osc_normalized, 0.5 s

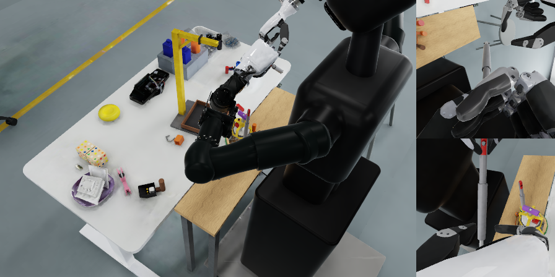R 306 -126 390, -54 55 -64, 84 44 -32, 24, tips -15 121 191, -16 173 200, -26 128 150, -48 134 143, -69 139 137. L 262 -32 416, -18 -67 -72, -15 -70 70, 10, tips 57 140 189, 60 173 199, 60 135 146, 80 139 136, 101 145 128. Camera -145 775 1143, 40 -48 -78, -77 -64 0

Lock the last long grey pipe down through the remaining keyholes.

[0.089, -0.091, 0.036, -0.005, -0.078, -0.041, 0.39, 0.000, 0.000, 0.000, 0.000, 0.000, 0.000, 0.000, 0.000, 0.000, 0.000, 0.000, 0.000, 0.000, 0.000, 0.000, 0.000, 0.000, 0.000, 0.000, 0.000, 0.000, 1.00, 0.000, 0.000, 0.000, 0.000, 0.000, 0.000, 0.000, 0.000, 0.000, 0.000, 0.000, 0.000, 0.000, 0.000, 0.000]
